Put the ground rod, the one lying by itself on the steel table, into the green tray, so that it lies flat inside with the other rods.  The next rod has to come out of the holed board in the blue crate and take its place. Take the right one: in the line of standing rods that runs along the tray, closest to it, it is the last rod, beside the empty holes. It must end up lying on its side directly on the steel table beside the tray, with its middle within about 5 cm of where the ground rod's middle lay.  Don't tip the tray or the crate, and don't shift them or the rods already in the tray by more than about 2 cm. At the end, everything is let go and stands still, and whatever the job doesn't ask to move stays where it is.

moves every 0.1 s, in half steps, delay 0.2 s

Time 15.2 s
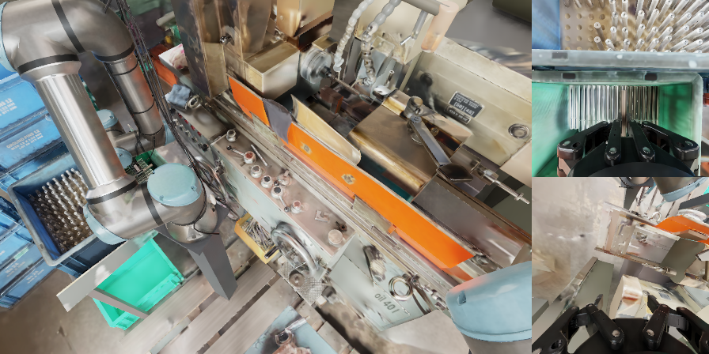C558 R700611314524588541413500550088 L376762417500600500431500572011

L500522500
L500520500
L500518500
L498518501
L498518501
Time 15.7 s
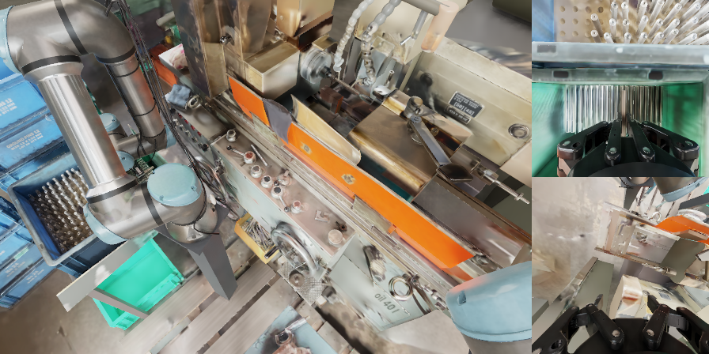C558 R700611314524588541413500550088 L376766417500600500431500572011

L498516501
L498516501
L498516501
L500512500
L500510500500500500514
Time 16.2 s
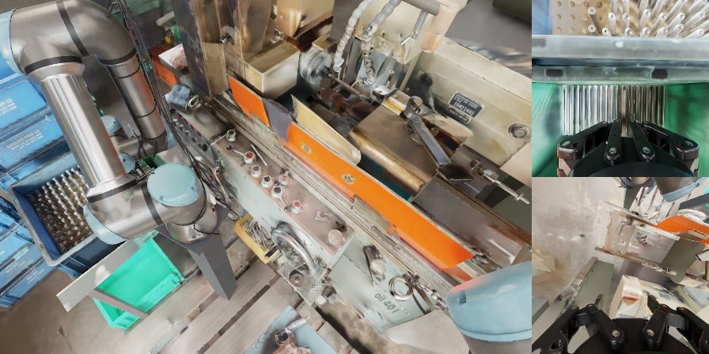C558 R700611314524588541413500550088 L376768417500600500431500572011

L500508500500500500508
L498506501500500500508
L498504501500500500508
L498492501
L498478501
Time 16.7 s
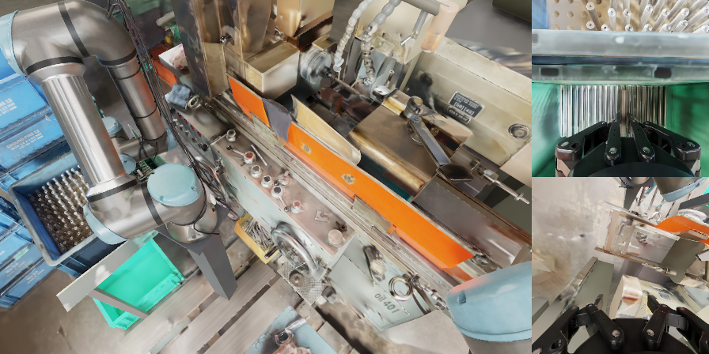C558 R700611314524588541413500550088 L376769417500600500431500572018

L500478500
L500482500
L500488500
L500494500
hold
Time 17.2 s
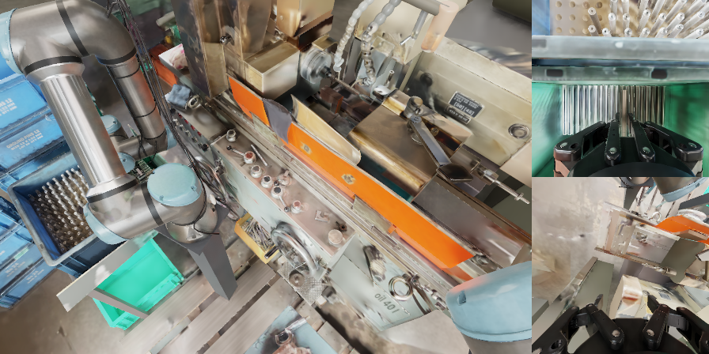C558 R700611314524588541413500550088 L376768417500600500431500572019

hold
L498488501
L494462501
L491424500
L488384492
L488350484
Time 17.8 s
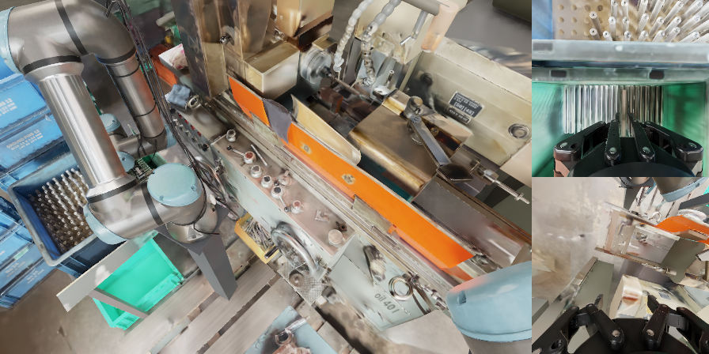C558 R700611314524588541413500550088 L376765417500600500431500572019

L491332471
L496332462
L500350458
L502384462
L502424471
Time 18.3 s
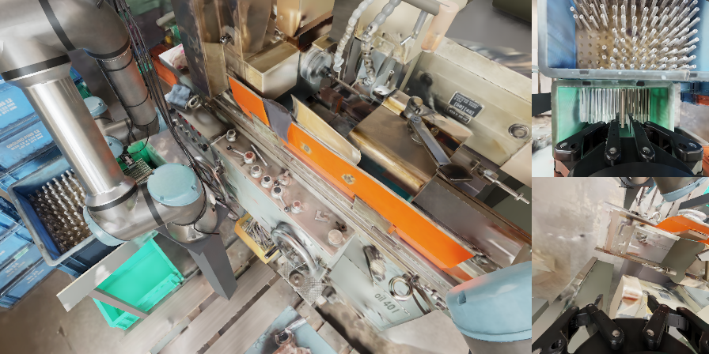C558 R700611314524588541413500550088 L375746415500600500431500573019

L502456481
L501478488
L499490494
L500496496
hold
